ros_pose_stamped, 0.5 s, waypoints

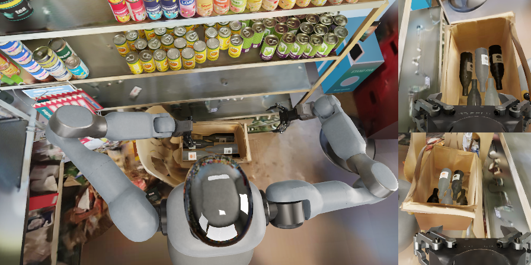R 411 -331 -251, 13 64 -75, 99 0 17, 103. L 384 26 -257, 14 -44 -89, -98 6 -18, 103. Camera -9 31 951, 31 -1 -95, -9 -100 -2
right_pose: {position: {x: 0.4114, y: -0.3308, z: -0.2509}, orientation: {x: -0.642, y: -0.682, z: -0.298, w: 0.185}}
right_gripper: {position: 0.1032}
left_pose: {position: {x: 0.3845, y: 0.0262, z: -0.2567}, orientation: {x: 0.653, y: -0.720, z: 0.213, w: 0.098}}
left_gripper: {position: 0.1027}

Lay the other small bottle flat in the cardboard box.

finished: true
